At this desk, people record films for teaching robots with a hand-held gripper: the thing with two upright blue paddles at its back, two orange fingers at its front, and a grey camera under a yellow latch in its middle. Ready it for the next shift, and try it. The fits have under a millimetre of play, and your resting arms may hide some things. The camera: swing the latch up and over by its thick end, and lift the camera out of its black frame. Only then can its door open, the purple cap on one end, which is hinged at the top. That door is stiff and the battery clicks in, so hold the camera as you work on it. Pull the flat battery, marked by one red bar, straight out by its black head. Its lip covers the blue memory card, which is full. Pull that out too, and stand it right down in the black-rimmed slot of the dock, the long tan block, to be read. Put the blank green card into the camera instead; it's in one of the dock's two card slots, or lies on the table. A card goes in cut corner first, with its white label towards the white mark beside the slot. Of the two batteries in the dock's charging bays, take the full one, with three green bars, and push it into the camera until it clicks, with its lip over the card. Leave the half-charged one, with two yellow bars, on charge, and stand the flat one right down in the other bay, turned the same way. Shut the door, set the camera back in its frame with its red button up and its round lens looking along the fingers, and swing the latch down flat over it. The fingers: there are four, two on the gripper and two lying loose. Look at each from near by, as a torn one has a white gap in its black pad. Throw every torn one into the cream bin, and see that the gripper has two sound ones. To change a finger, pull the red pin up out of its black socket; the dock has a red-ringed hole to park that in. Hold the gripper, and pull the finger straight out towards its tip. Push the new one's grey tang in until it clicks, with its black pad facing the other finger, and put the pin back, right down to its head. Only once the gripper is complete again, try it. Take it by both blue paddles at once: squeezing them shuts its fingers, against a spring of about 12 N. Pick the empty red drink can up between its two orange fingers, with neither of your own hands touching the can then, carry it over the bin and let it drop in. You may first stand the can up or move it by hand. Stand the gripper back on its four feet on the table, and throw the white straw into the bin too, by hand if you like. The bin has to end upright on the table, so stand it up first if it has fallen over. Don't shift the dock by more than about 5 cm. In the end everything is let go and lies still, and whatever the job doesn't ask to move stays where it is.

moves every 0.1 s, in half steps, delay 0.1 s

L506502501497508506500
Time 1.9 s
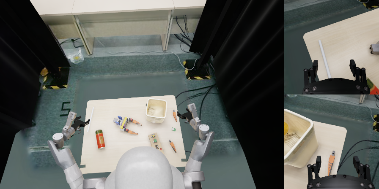C563 R573783361470556577594503534070e568779243 L387787349530558576594498465070e404770233

L510502501495516512500
L514504501491524515500e440458498
L520504502490530519500e430444499
L522510498488532521500
L528510501490532517500
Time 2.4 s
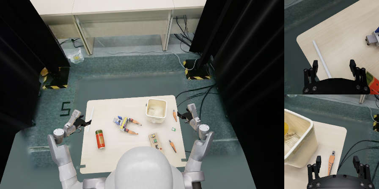C563 R573783361470556577594503534070e568779243 L391788349536566566585506447070e394763234

L532506505492532517500
L536506505492532517500e452442524
L544506506493534515500e451438528
L538512502491534515500
L546508506491534513500
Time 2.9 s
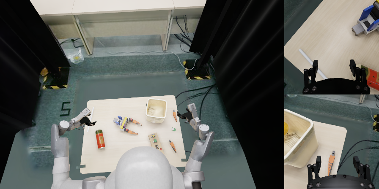C563 R573783361470556577594503534070e568779243 L402791349544576548564511424070e384751240

L547506508493534513500
L551504511495536512500e489466551
L555506511495536510500e493466554
L543506508495534512500
L549504511495534510500
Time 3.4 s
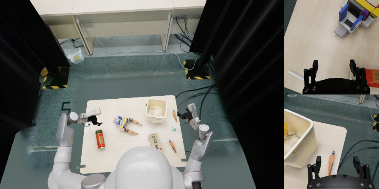C563 R573783361470556577594503534070e568779243 L415794350548584527535510407070e383745253

L555506509493536507500
L551504509495536506500
L547502510495536506500
L549504511496536504500e515440572
L549504513496538502500
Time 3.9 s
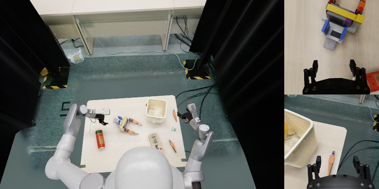C563 R573783361470556577594503534070e568779243 L429797350550587506502506400070e385734269

L545504512496538502500
L547504512496534502500
L537502512496528504500
L529502509498522504500
L514500505500512504500
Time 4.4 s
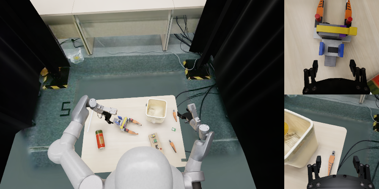C563 R573783361470556577594503534070e568779243 L440799352549586487472501404070e393723285

L510506501500506502500
L510512501498504500500e515484515
L514512499498506500500e516482518
L506510501500506502500
L510508501
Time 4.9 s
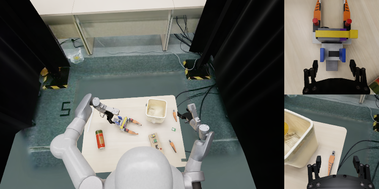C563 R573783361470556577594503534070e568779243 L444801352547586483466500406070e397719289

L510510499500502500500
L510510497500504502500e513486513
L506508499e513480513
hold
hold
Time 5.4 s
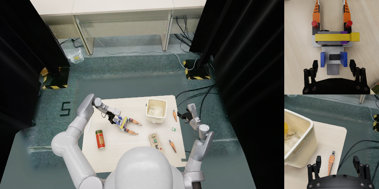C563 R573783361470556577594503534070e568779243 L446803352547587482464500407070e399717291

hold
hold
L496502502
L492502501498500500500
L494502499
hold
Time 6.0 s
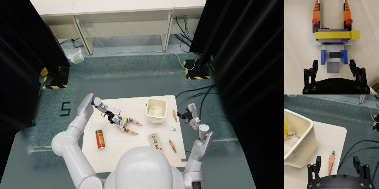C563 R573783361470556577594503534070e568779243 L444803352547587482464500407070e400717292

hold
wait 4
L506514497
L513526495
L513526493
L511522493
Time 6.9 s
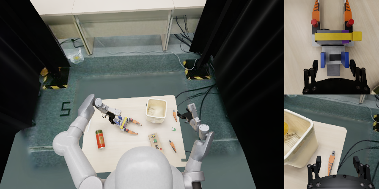C563 R573783361470556577594503534070e568779243 L446806352547586482464500407070e400718292

L507518495e507490507
L507516495e509486509
L502510498
L506510499
L504510498
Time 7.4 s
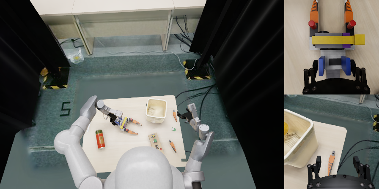C563 R573783361470556577594503534070e568779243 L448810351547586482464499407070e402718293

L502510496
L502510496
L502506498500500502480e506490505
L500504498500500502480e506490505
L500498500500500502487
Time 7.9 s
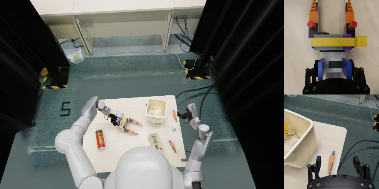C563 R573783361470556577594503534070e568779243 L449812350547587482465499406060e403718294

L500500500500500500495
L500500500500500500495
L500500500500500500495
L500500500500500500505
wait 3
R500480500 L501478494500498500500
R500460500 L503458486500494500500
R500448502 L511464467502482498500
R500450502 L517480447504470498500
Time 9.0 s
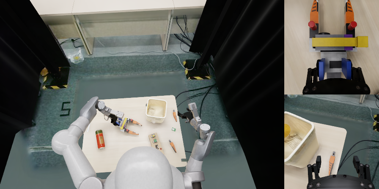C563 R573779361470557577594504534070e571779245 L450808348547587483469499405056e399714291

R500466502e533492507 L508490453500480500500
R500484502e526494498 L510490453500480498500
L521492448502470498500
L513492451500480498500
L514492453500480498500
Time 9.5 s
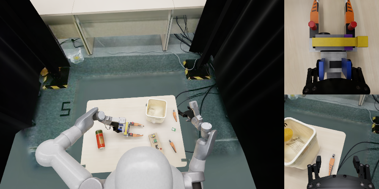C563 R573773361470556577594503534070e576778246 L454807334549587495491499400056e386710279

L519494448502470498500
L515494451500480498500
L509512473500490498500
L505530486502492498500
L503528486
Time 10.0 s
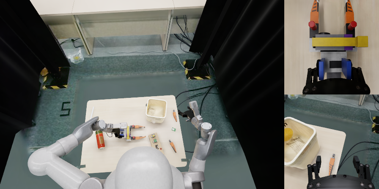C563 R573773361470556577594503534070e576778246 L457809326550587504508500400056e380711271

Re513496495 L503518492e498518496
Re513496495 L502504502500500500514e498514496
L500502502500500500514
L498500502502500500508
hold
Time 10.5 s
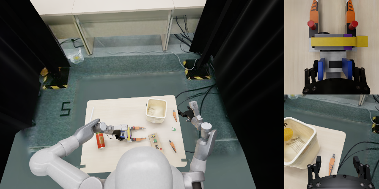C563 R573773361470556577594503534070e577777245 L458812324550586504509500400067e380713270

hold
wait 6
L478498498500500498500
L462496494500500496500
L466498497
L472504497499498486500
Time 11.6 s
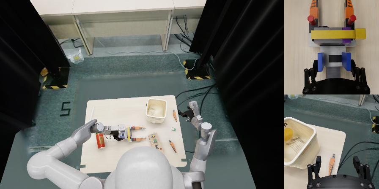C563 R573773361470556577594503534070e577777245 L454811323552585505509500400068e378713267

L476506498500498476500
L470512497500496482500
L478510496500498484500
L482508496500500482500
L482510496500498484500
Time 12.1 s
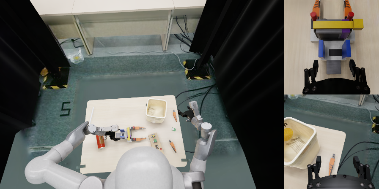C563 R573773361470556577594503534070e577777245 L449811323566575506509500400068e376715262

L486510499501498488500
L486508499501500488500
L486506499499500486500
L488508499499498488500
L494506499501500494500
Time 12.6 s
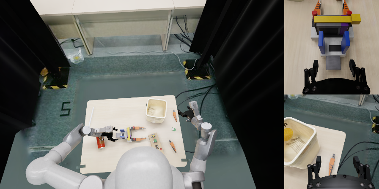C563 R573773361470556577594503534070e577777245 L446813323575565507509500400068e376718261

hold
hold
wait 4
R494500503e500500502
R475496510502494502500e499500510
R446488517503486506500e498500522
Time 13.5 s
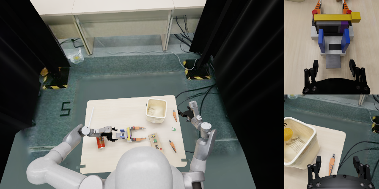C563 R572774362470556577594503535070e577777246 L446813323576564507509500400068e376719261

R417480524503480508500e497498534
R391472528505474509500e494496544
R369466528505468509500e493494552
R351462522507462509500e492490560
R336456513507458507500e492486566
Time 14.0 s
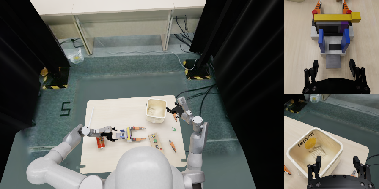C563 R546768367450551569583508555070e576776255 L446813323576564507509500400068e376719261

R327454502506456505500e489482571
R320454487506454503500e489476577
R320460473504452498500e489470577
R323468457505450494500e489464579
R334478444505450490500e489458579
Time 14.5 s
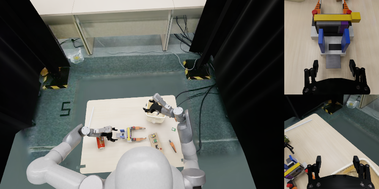C563 R501760363425548544554508584070e574771272 L446813323576564507509500400068e376719261

R350492434503452486500e487454577
R368506427502454482500e487448577
R390522425502456476500e489442573
R414538430503460472500e489436569
R438550436503466470500e490434563
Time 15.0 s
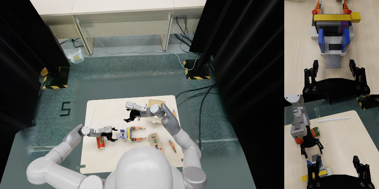C563 R467763344421561511516503599070e572758291 L446813323576564507509500400068e376719261

R463560448503470466500e491432557
R485566462503476464500e491430553
R506568476503480464500e492430545
R523568490503484464500e492432539
R536562503503490466500e493434533
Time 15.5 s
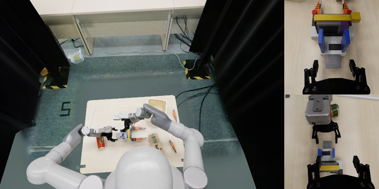C563 R462781332443582495494502600070e570742304 L446813323576564507509500400068e376719261

R545554514505494468500e495438528
R550548523507496471500e496442524
R550538527507498472500e496448520
R548528529506500476500e497456514
R540520524504500482500e497464510
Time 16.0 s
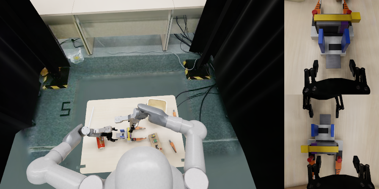C563 R474795335467594496490501599070e569729310 L446813323576564507509500400068e376719261

R530512519503502488500e499474508
R517504512503500492500e500484504
R505500507e498492502
hold
R498496502
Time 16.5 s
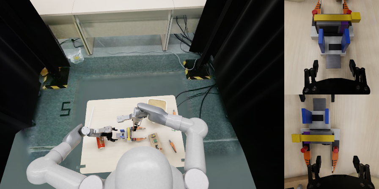C563 R480798338475597497490500600070e569724311 L446813323576564507509500400068e376719261

R498496502
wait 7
R500516500
R500530500
R500536498
R500522496
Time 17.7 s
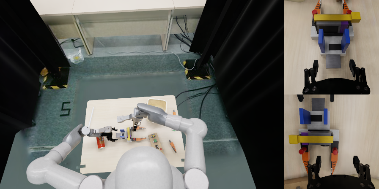C563 R479800339474597498490500600070e568725311 L446813323576564507509500400068e376719261

R498518498500500500460
R498518500500500500460
R498518498500500500470
R498516498500502500489
R498516498e496496502
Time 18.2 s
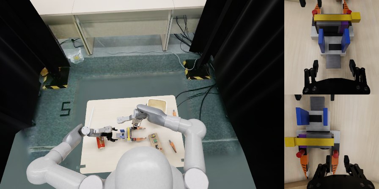C563 R479804338474597497490500600029e567727310 L446813323576564507509500400068e376719261

R498516500e496494502
R500512504
R500506502
R500504500
R500504500
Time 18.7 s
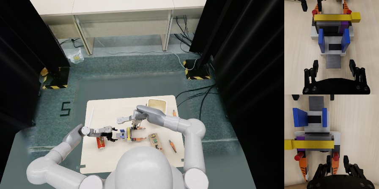C563 R478807338474597497491500600028e566727310 L446813323576564507509500400068e376719262

R500504498
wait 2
L506512501498500500487
L512522501498500500487
L512522499498502500492
L508518499
L504516498
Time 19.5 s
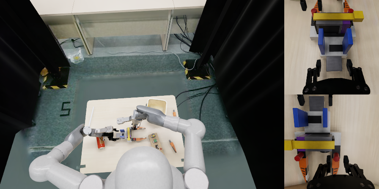C563 R478807338474597497491500600028e566727310 L447816323577564506508499400056e378720264

L504516498
L504516498
L504514498
L504512498
L502512498
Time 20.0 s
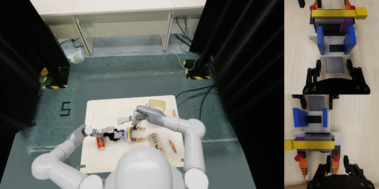C563 R478807338474597497491500600028e566727310 L449819324577564506508499400056e379722266

L500508496500500500460
L500504496500500500460
L500502498500500500460
L498502498500500500464
L498502498500500500464
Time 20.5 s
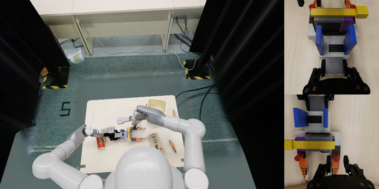C563 R478807338474597497491500600028e566727310 L449820323577564506508499400036e379723266

L498502498500500500464
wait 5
R506502501
R510504501
R512504501500502500500
R512504501500504500500
R510502499
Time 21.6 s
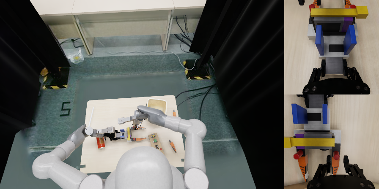C563 R480808338475597498492500600028e568728310 L449820323577564506508500400036e379723266

hold
Re498490504
Re496490504
R500498504
hold
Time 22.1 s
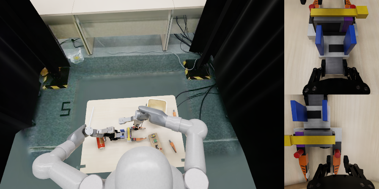C563 R481808338474597498493500600028e569727310 L449820323577564506508500400036e379723266

hold
R496508502
R494514501
R494516497
R494514497
R496512498
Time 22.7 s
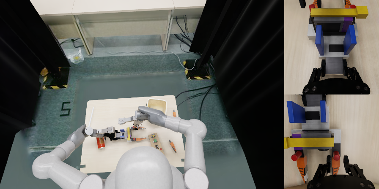C563 R480810338474597498493500600028e568728310 L449820323577564506508500400036e379723266

R496512498
R496514498e490496503
R496514498e490494503
R498506502
hold
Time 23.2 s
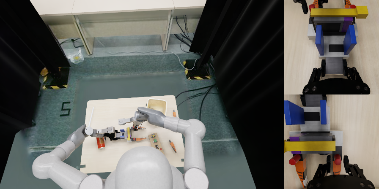C563 R480814338474597498493500600028e566728310 L449820323577564506508500400036e379723266

hold
hold
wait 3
R500500500500500500472
R500500500500500500472
R500500500500500500484
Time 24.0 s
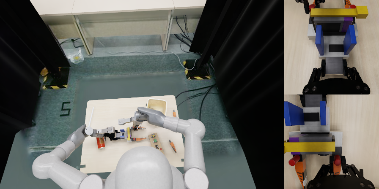C563 R479814338474597498493500600015e566728310 L449820323577564506508500400036e379723266

R500500500500500500488
R500500500500500500488
R500500500500500500488
R500484500
R500468500
R504442498
R506426497500498500490
